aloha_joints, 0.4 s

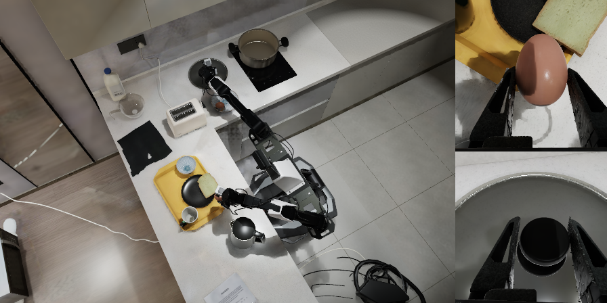R joints -78 133 -74 -32 -12 31, 72 -901 56, -21 -89 -40, -98 22 2, 41. L joints -46 108 -109 32 6 16, 411 4 151, 38 -55 -75, -79 -62 5, 43. Camera 661 593 1967, -20 -40 -89, -89 45 0
[-0.795, 1.893, -1.894, 0.554, 0.103, 0.281, 0.43, -1.368, 2.324, -1.284, -0.553, -0.208, 0.543, 0.41]

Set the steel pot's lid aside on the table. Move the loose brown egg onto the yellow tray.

[-1.000, 1.970, -1.664, 0.383, 0.200, 0.196, 0.00, -1.356, 2.357, -1.264, -0.650, -0.236, 0.560, 0.00]
